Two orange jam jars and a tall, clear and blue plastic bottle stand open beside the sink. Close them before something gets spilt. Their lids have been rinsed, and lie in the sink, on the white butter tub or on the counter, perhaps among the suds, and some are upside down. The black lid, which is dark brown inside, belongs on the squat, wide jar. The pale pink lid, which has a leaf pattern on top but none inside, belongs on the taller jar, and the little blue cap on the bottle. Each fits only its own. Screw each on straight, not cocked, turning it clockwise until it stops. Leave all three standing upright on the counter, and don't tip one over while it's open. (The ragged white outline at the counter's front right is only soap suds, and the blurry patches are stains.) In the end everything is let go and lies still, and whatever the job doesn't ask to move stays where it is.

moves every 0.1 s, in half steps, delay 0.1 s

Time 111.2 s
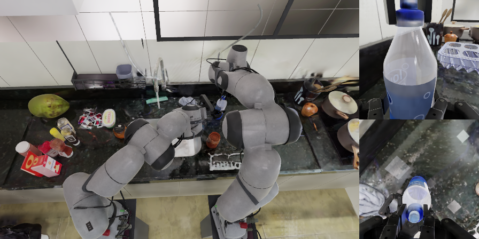C558 R566737432501600500567499426030e557629319 L570764433589527537538499408064e469676326

R494500500500524502490
R492500500500514502490
R492500500500508502490
R492500500500506502490
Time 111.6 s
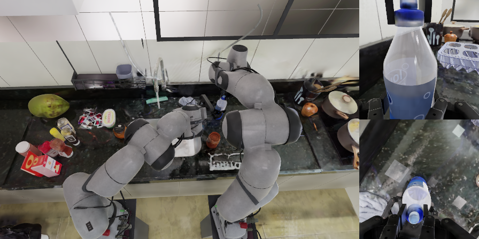C558 R566737431501600499561499421030e557629319 L570764433589527537538499408064e469676326

R492500500
R492500500
R492500500
R492500500
R492500500
R492500500
R492500500
R492500500
R496500500500502500528
R498500502500500500528
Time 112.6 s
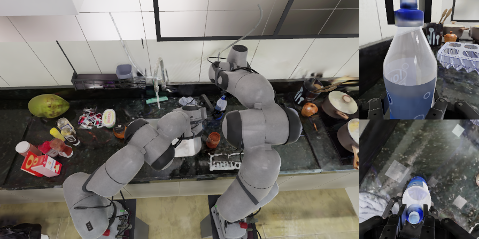C558 R566737431501600499560499420030e557629319 L570764433589527537538499408064e469676326

R498500502500500500528
R498498500500500500521 L494504502
R500492498500500500512 L486516501498496504525
R502486496 L482520501496496504525
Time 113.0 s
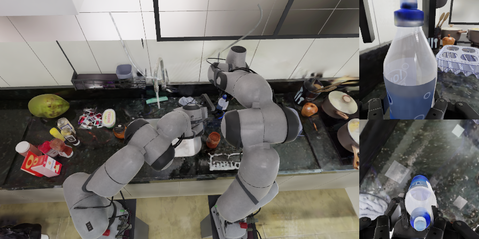C558 R565739432501600500560499420056e556630320 L572761432590524536537500407064e469676326

R502454494500498502510 L482520501496496504525
R505424490500496502510 L482520501496496504518
R505400484498494502508 L484518501496496504509
R520414465496484500507 L459506490
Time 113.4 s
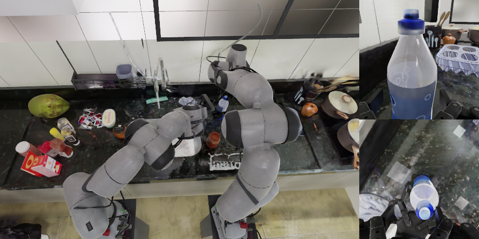C558 R565735433500600501560501420068e557629319 L571762432590525536537500407088e469675326

R539438452496474500507 L437492478
R551464441496466498505 L418478467
R545484446494472498500 L436472470
R545496440494470500506 L430464462
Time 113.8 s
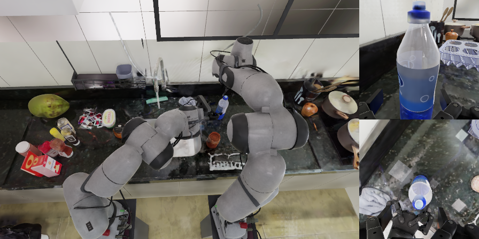C558 R569725431500600502567501426075e560627314 L564764431588528538539499408088e467671325

R544500438494466500506 L426464456
R550500435496462500506 L417464449
R541498444496470500500 L434470458
R541500444498468500505 L435470452502506498500
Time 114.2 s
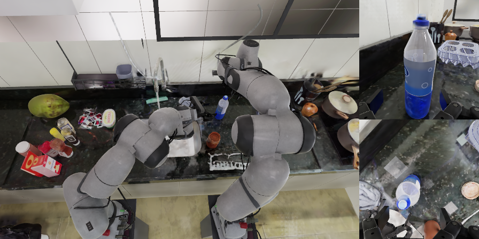C558 R574726426500600500576500435081e563625311 L554760427588528538540499408088e463662323

R541502444498464500505 L433470446502508498500
R545508442500460498505 L425472438502510498500
R535504452500468498500 L441474449502510498500
R535510454502468498500 L437474444502512498500
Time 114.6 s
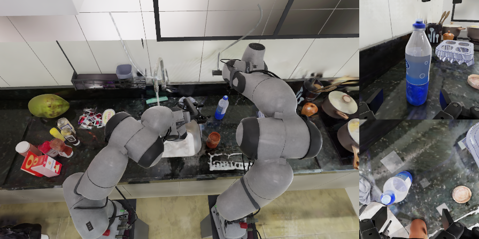C558 R580727421500600499584500446086e565624307 L544758422588528538540499408088e458654321

R535514452502466500500 L435472442502512498500
R541518450502462500500 L425472436502512498500
R534514458502470500500 L443474449502510498500
R532516458502468498500 L439470446502510496500
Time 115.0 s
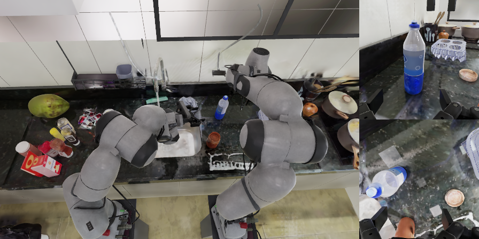C558 R584730416499600499590500457086e567624304 L534757415589528536538500407088e453647318

R533520456502464498500 L437470444502512496500
R535526452502460498500 L427470440502512496500
R528520460502468498500 L443472453502510498500
R528524460502468498500 L439468452502510496500e463464476
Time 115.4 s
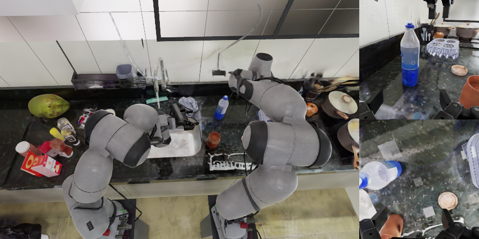C558 R588734412500600499595500470086e568623302 L525755408590528534536500407088e448642316

R528526458502466498500 L437466448500512496500e459462474
R533534454502462500500 L429466442500512496500
R526524461502470500500 L447472453500510496500
R528526460502468500500 L445468453498510496500
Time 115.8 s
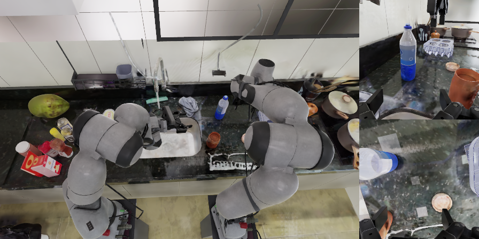C558 R591739408500600499599500483086e569623301 L515753402591528532534499406088e442637313

R528526460502464498500 L441464451496512494500
R530532458502460498500 L429462450494512494500
R524524463502468498500 L444464463496510494500
R524526461502468500500 L438460466492508492500
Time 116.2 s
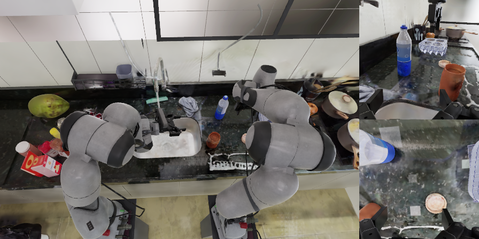C558 R594744404500600498600500496086e570623301 L506752396592528529531497405088e437633311

R526528461504466500500 L434456464489510489500
R530532458504462500500 L422454462485510487500
R526524463502470500500 L437460472489508489500
R526528463502468500500 L433458476485508487500
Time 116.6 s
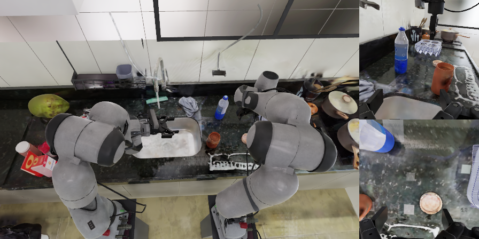C558 R598750399500600499599501511086e570623301 L494748390593526525528492404088e429630309

R526532465502464498500 L433454474481510487500
R530540462502460498500 L421452472477510487500
R526532467502470498500 L437460482483508489500
R528540468502468498500 L433456480483508487500
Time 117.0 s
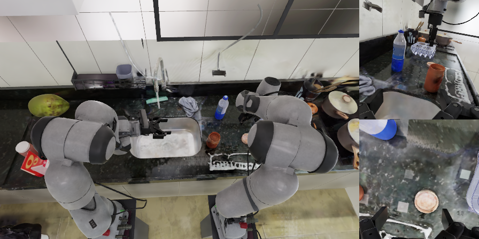C558 R600754395500600499597501523086e571623301 L486745386595523520524484404088e423628308

R530550470502466498500 L431456476481510487500
R532558468502464500500 L425458476477510487500
R528550474500470500500 L435462482481508489500
R525550477500474500500 L456470492486506493500
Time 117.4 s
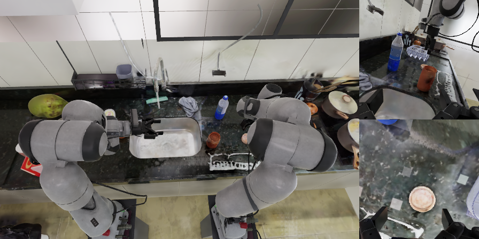C558 R604760391500600499593500536086e571623303 L476740383597519516521475405088e418627306

R521546485500476500500 L478478495492506496500
R519544487502478500500 L492484498494506498500
R517540489502480500500 L496488500494506500500
R515536489502484500500 L494490502494504500500
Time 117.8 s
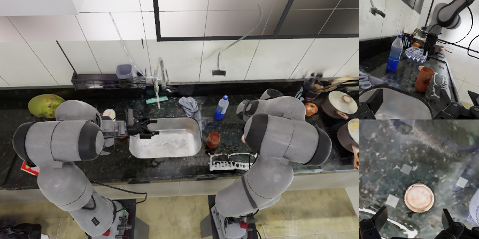C558 R606767389500600499590500544086e570625307 L473739382597518515520472406088e415626306

R513528491502486500500 L494488502496504500500
R510524493502486500500 L494488504
R506522494502486500500 L496490506
R506520494502486500500 L498494508
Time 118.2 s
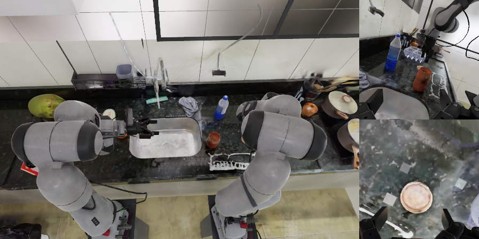C558 R608771388501600499588500548086e569626311 L473738381597518514519470406088e415626305

R504520494500486500500 L500498506
R504516494500490502500 L500502504
R502510496502492502500 L500504502
R502506498502492502500 L500504500
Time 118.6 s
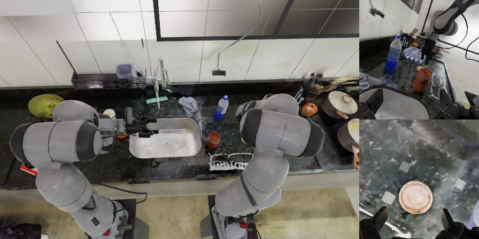C558 R609774387501600499586500550086e569627313 L472737382598517513518470406088e414626305

R502502500502492500500 L500506500
R500500500502492500500 L500506500
R500500500502494500500 L500504500
L500504500
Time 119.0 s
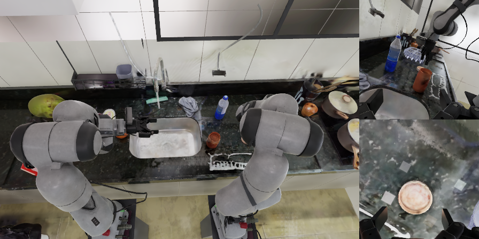C558 R609774388501600499586500552086e569627314 L472737382598518513518470406088e414626305

L500504500
hold
hold
hold
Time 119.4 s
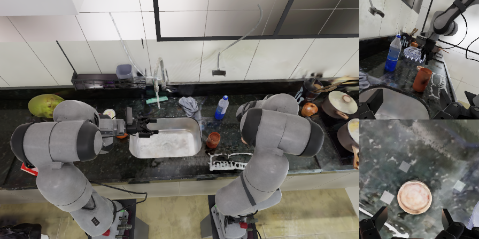C558 R609774387501600499585500553086e569627314 L472737382598518513518470406088e415626305

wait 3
R494520502
R492540504
R490554503
R498550504
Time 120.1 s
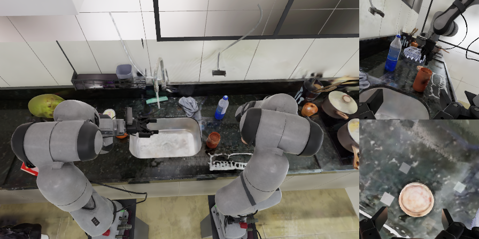C558 R607777388500600501585500553086e569628315 L472737382598518513518470406088e415626305

R504550502
R506544504
R508538506
R508534508
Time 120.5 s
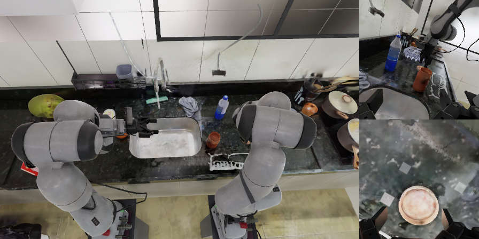C558 R607782387500600500585500553086e568629320 L472737382598518513518470406088e415626305

R508530508
R507526510
R507526512
R507526512
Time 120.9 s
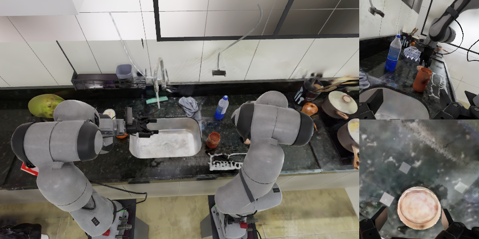C558 R607786386500600500585500553086e568631323 L472737382598518513518470406088e415626305

R507524512
R507520510
R507516510
R507512512
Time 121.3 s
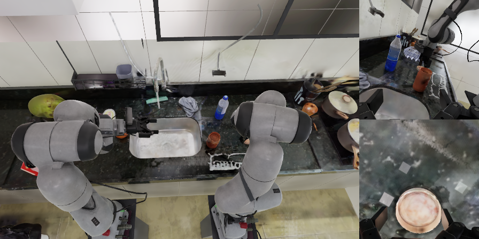C558 R607788386500600500585500553086e568632325 L472737382598518513518470406088e415626305

R505510512
R505508512
R505508510
R506508508
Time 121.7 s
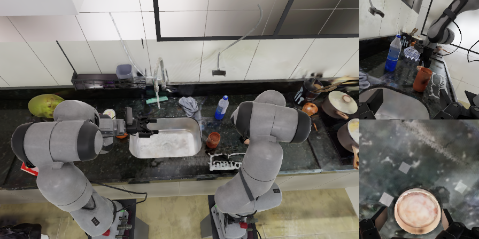C558 R607788387500600500585500553086e568632325 L472737382598518513518470406088e415626305

R504508506
R502504502
hold
hold
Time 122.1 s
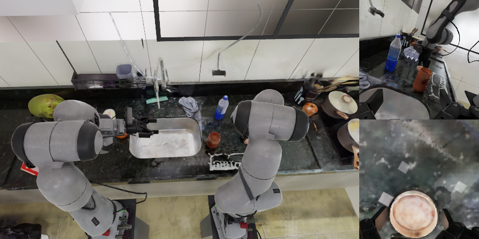C558 R608789388501600500585499553086e568634327 L472737382598518513518470406088e415626305

R498496498
R496496498
R496496498
R496496498
R496496498
R496496498
R496496498
R496496498500500502460
R496496498500500502460
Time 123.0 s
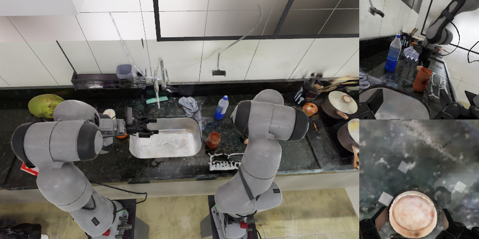C558 R608789388501600500585499553084e568634327 L472737382598518513518470406088e415626305

R498496498500500502460
R498498500500500502460
R500500498500500500460
R500500498500500500460
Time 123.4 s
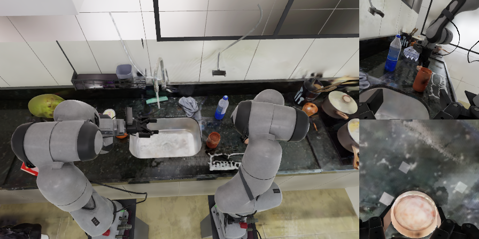C558 R608789388500600500585500553071e568633327 L472737382598518513518470406088e415626305

R500500500500498500460
hold
hold
hold
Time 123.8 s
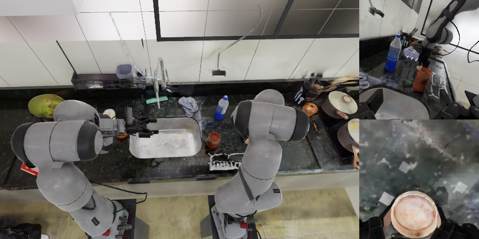C558 R608789388500600499585500553071e568633327 L472737382598518513518470406088e415626305

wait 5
R496470500500496506490
R490442499501492510490
R486414499501488516490
R494420500501490512490
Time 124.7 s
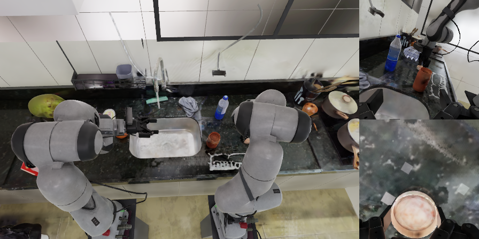C558 R606786388497600499583503555071e568632324 L472737382598518513518470406088e415626305

R490414495503488514490
R486414493501486516490
R479410489501484518490
R486430491501488512490
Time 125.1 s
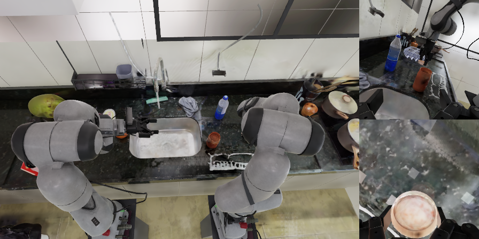C558 R602772388486599500578511561071e571626312 L472737382598518513518470406088e415626305

R476432493503486514490
R463436490503482518490
R453436489503480522490
R438438493507480526490
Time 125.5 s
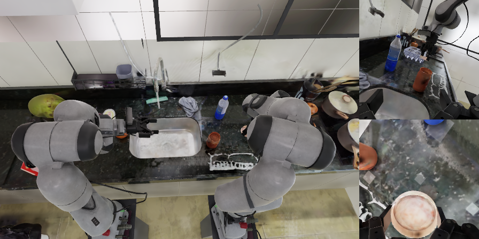C558 R597762387477597500571517568071e572624303 L472737382598518513518470406088e415626305

R430440496508480529490
R432450496509482527490
R426454496509482527490
R422456496508482529490
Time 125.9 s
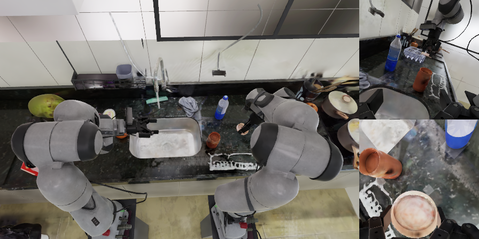C558 R588754387464593501562523575071e572622296 L472737382598518513518470406088e415626305

R426462496509482527490
R424462496509482527490 L500494500488500497500
R420462498509482527490 L498488498476500495500
R422464498509484525490 L498486498468500494500
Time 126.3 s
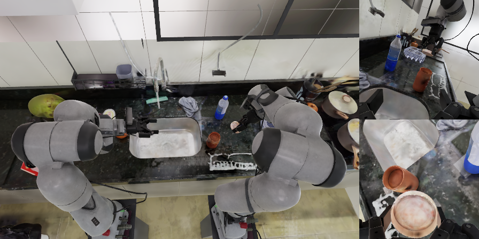C558 R576747386451587502550527582071e572622292 L472737382598517513518468407088e415626305

R418466497509484527490 L496482498464500492500
R414466497510484529490 L496480498460502492500
R416470495509484527490 L494478496462504494500
R414472495509486527490 L492478496462504494500
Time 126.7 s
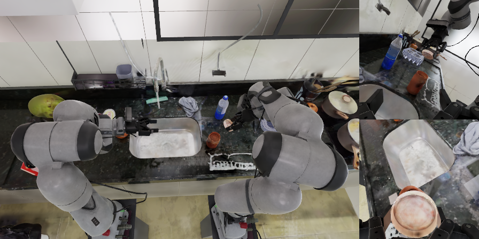C558 R563740385437577501537529589071e572622290 L472735382598515513518451415088e415626305

R410474495511486527490 L492478498460506494500
R410476493511488527490 L492476498462506494500
R408480491510490529490 L490476497462506494500
R406482491510490529490 L488478497462506496500
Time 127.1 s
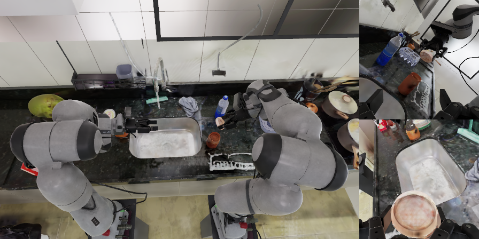C558 R551735385427569501527528592070e571621289 L472733382599513511516438424088e414626305

R404484491510490529490 L488478497460504496500
R402486491510492529490 L488478497460504494500
R402488491511492527490e506502508 L488476497460504494500
R402492489511494527490e503502512 L486474497462506494500
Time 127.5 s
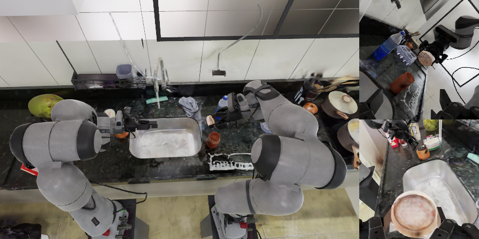C558 R537730384417556501517524596070e571621289 L472730381599511509514424436088e414626305

R430498490505496520490 L486480497472506496500
R432498490505498520490 L486480497472506496500
R430498492507498522490 L486480497468506496500
R416496493509496527490 L486478497464506496500
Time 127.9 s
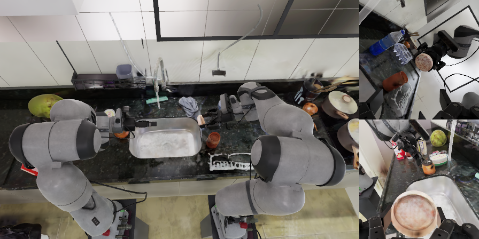C558 R522726383410544501510519598070e571621290 L472728381599508507510414450088e414626305

R434506492505496518490 L486482497472506496500
R432510494505496518490 L486482497472504496500
R426510496505496520490 L486482497470504496500
R412506495507494524490 L486480497466506496500
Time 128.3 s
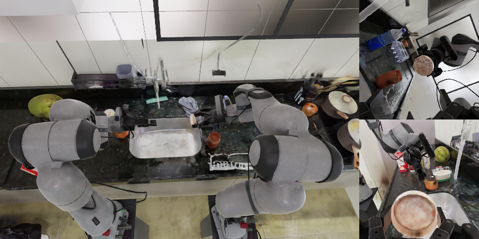C558 R513723382406533501506514599070e570622292 L471726381600506507508409460088e413626305

R432514494503496518490 L486482497474506497500
R428518496503494518490 L486480497472506496500
R424514496505496520490 L486480497470506496500
R416512497505494522490 L486480495468506496500
